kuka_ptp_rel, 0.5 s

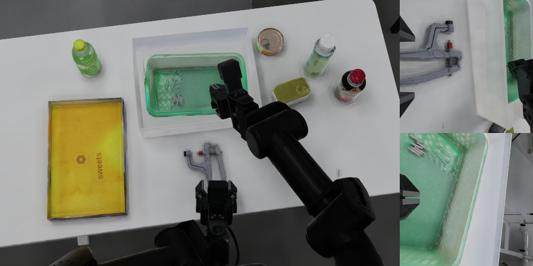R joints -45 -9 51 -46 -50 28 -6, 630 -54 64, 63 32 -71, 35 -93 -11, 3. L joints -27 19 -86 -88 64 -2 65, 373 -35 42, 76 -7 -64, -9 -100 1, 63. Camera 144 24 1368, 27 -2 -96, -7 -100 0

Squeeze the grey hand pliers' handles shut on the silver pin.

R: PTP_REL {A1 -0.13, A2 0.48, A3 0.05, A4 0.82, A5 0.08, A6 -0.18, A7 -0.29}
R: GRIP(0.0)
